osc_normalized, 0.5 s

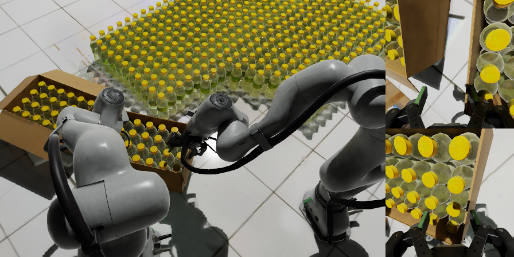R 244 169 189, 6 39 -92, -30 -87 -39, 80. L 356 490 201, 17 39 -91, -37 -83 -43, 80. Camera -321 247 1191, 55 -12 -82, -19 -98 2

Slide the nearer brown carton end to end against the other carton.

[0.018, 0.076, 0.011, 0.015, 0.018, -0.002, -0.75, 0.051, 0.049, 0.003, -0.004, -0.004, -0.031, -0.76]
